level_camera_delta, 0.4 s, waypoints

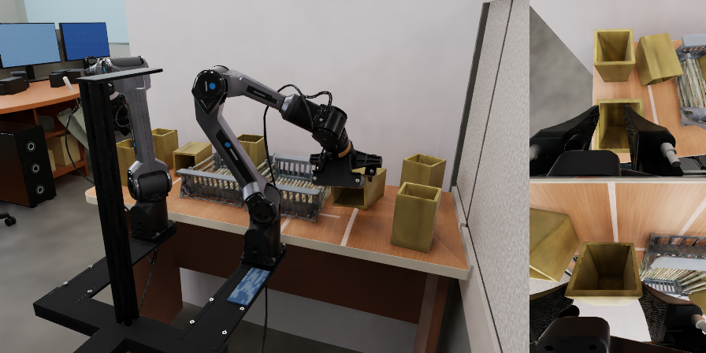R 213 361 940, 35 74 58, -90 11 41, 91. L -441 348 1301, 20 89 40, 90 -1 -43, 39. Camera 515, 0 36 93, 100 0 0

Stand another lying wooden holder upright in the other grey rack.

R505488499499497495459 L480497504502500500499
